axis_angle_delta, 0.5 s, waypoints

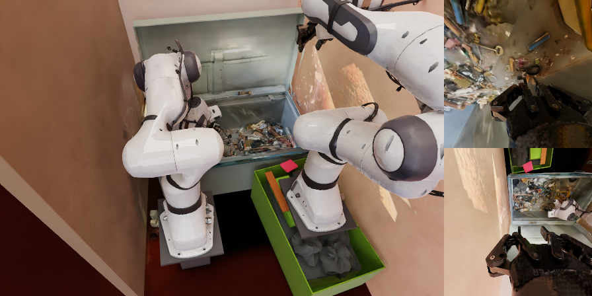R 308 -249 662, 34 -1 -94, 0 100 -1, 56. L 580 44 36, 29 -28 -92, 60 80 -5, 21. Camera -468 189 1138, 64 -12 -76, -19 -98 -1

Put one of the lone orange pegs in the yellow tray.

right position: 0.0 0.0 0.0; gripper: 5.6
left position: 0.6 -0.8 -2.0; rotation: 0.97 0.24 0.00 0.1; gripper: 2.1
